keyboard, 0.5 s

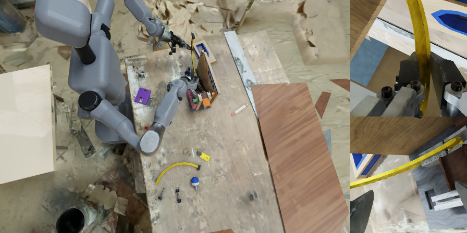R 122 986 585, 34 64 69, 1 73 -69, 80. L 124 935 755, 84 54 -7, -20 43 88, 13. Camera 1088, 1 96 26, 100 -1 0

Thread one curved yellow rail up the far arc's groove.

L> d1 f12 s6 k4 l1 x13
